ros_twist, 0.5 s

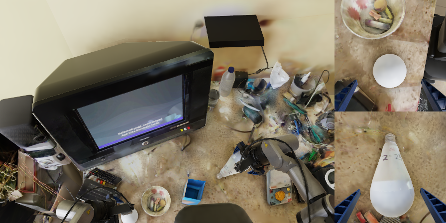R 427 -299 107, 9 24 -97, 84 50 20, 100. L 234 249 76, 8 -46 -88, -98 -18 0, 101. Camera 59 56 1270, 49 -2 -87, -6 -100 -1

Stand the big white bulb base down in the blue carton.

right_twist: {linear: {x: 0.013, y: 0.007, z: -0.041}, angular: {x: 0.00, y: 0.00, z: 0.00}}
right_gripper: {position: 0.101}
left_twist: {linear: {x: 0.000, y: 0.000, z: 0.000}, angular: {x: 0.00, y: 0.00, z: 0.00}}
left_gripper: {position: 0.101}
